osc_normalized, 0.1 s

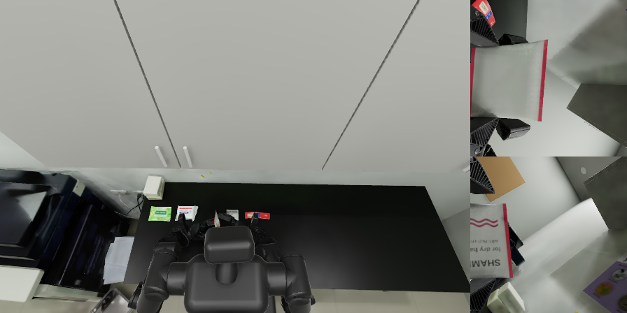R 308 91 188, 23 92 32, 84 -2 -54, 102. L 285 68 152, 16 -96 23, -84 -1 55, 90. Camera -97 -40 1403, 55 3 -83, 2 -100 -1

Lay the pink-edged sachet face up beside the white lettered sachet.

[0.003, 0.001, 0.001, 0.002, 0.002, -0.002, -0.51, 0.000, 0.000, 0.000, 0.000, 0.000, 0.000, -0.44]
